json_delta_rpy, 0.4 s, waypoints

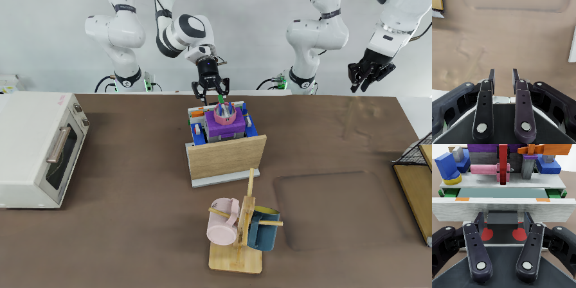R 351 -14 173, 90 17 -41, 19 -98 1, 58. L 410 430 316, 0 0 -100, 11 -99 0, 28. Camera 1031 -35 884, -58 3 -81, 1 100 2

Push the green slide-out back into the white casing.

{"right": {"position": {"x": 11.6, "y": 3.4, "z": -5.3}, "rotation": {"roll": 0.0, "pitch": 1.1, "yaw": 0.1}, "grip": 0.66}, "left": {"position": {"x": 0.1, "y": 0.2, "z": 0.2}}}
